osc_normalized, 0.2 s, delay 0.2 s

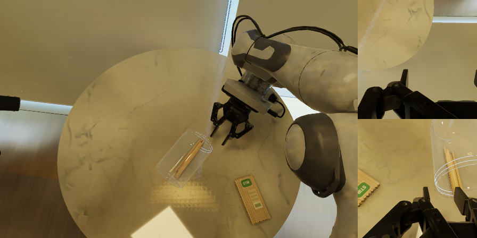R 470 -122 74, -67 41 -62, 52 85 0, 40. L 349 366 399, 46 0 -89, 0 100 0, 88. Camera 70 -48 969, 45 6 -89, 13 -99 0

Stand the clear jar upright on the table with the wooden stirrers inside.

[0.000, 0.000, 0.000, 0.000, 0.000, 0.000, 0.09, 0.000, 0.000, 0.000, 0.000, 0.000, 0.000, -1.00]
